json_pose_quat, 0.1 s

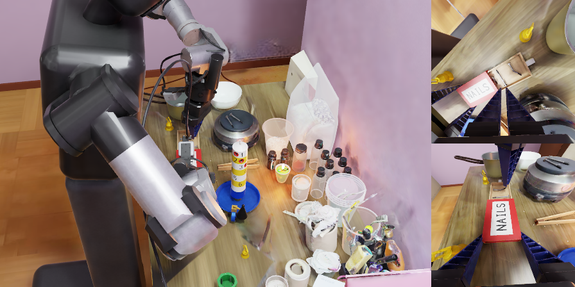R 181 85 15, 6 82 -57, 100 -8 0, 76. L 209 210 58, -19 2 -98, 57 82 -9, 12. Camera 104 -983 1110, 11 73 -67, 99 -14 0
{"right": {"position": [0.181, 0.085, 0.015], "rotation": [0.315, -0.652, -0.601, -0.339], "gripper": 0.076}, "left": {"position": [0.209, 0.210, 0.058], "rotation": [0.093, -0.300, -0.949, 0.017], "gripper": 0.012}}

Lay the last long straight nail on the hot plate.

{"right": {"gripper": 0.035}, "left": {"position": [0.207, 0.210, 0.054], "rotation": [0.094, -0.270, -0.958, 0.024]}}
